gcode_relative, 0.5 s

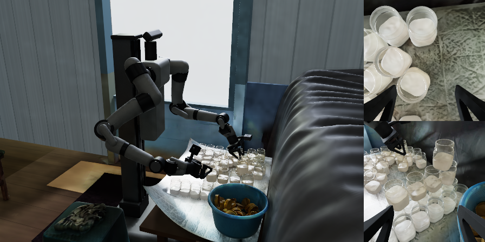R 355 -193 233, 56 79 -27, 82 -58 0, 74. L 492 191 126, 49 -8 -87, -16 -99 0, 68. Base. Camera 619 -1582 978, -25 91 -34, 97 26 0

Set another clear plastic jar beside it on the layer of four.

T1 G91 G1 X0.0 Y0.0 Z0.0 A0.0 B0.0 C0.0 S73.9
T2 G91 G1 X1.2 Y11.7 Z-12.8 A0.1 B-1.3 C3.2 S69.1
